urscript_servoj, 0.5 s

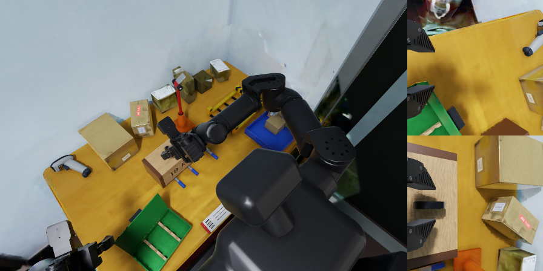R joints -86 -37 99 -121 -130 -1 -78, 477 -41 173, 58 3 -82, 5 -100 0, 47. L joints -81 107 -66 -133 119 68 22, 334 352 221, 40 -14 -91, -34 -94 0, 52. Camera 21 188 1002, 41 -38 -83, -68 -73 0
servoj([-1.5027, -0.6511, 1.7199, -2.1089, -2.2690, -0.0111, -1.3608]) # right
rq_move(143) # right
servoj([-1.4154, 1.8693, -1.1534, -2.3193, 2.0854, 1.1885, 0.3786]) # left
rq_move(131) # left

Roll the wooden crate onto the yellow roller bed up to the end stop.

servoj([-1.5387, -0.6312, 1.7941, -2.0724, -2.2755, -0.0403, -1.3058]) # right
rq_move(141) # right
rq_move(130) # left
